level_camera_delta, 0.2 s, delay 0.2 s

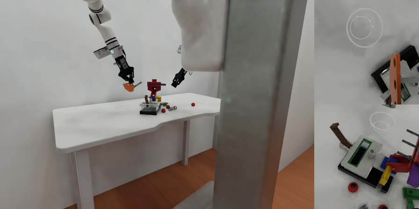R 106 121 993, -55 84 -5, -28 -13 95, 26. L -133 89 845, 40 91 12, 61 -36 71, 4. Camera 273, 0 24 97, 100 0 0

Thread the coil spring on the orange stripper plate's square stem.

R511527499504473480501 L546475482511496469496
